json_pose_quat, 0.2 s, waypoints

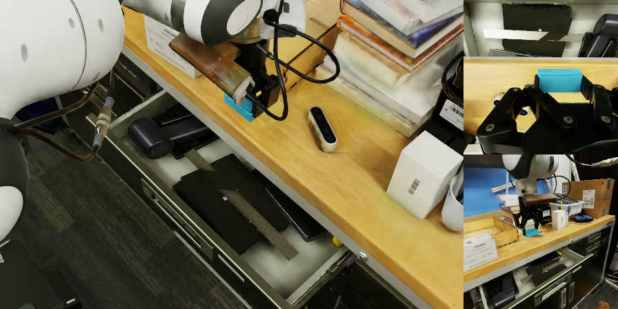R 610 106 427, 0 0 -100, -3 100 0, 63. Camera 174 -367 1168, 38 44 -81, 76 -65 0
{"arm": {"position": [0.610, 0.106, 0.427], "rotation": [0.001, 0.015, -1.000, 0.002], "gripper": 0.063}}

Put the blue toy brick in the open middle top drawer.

{"arm": {"position": [0.599, 0.105, 0.424], "rotation": [-0.001, 0.020, -1.000, 0.000], "gripper": 0.046}}
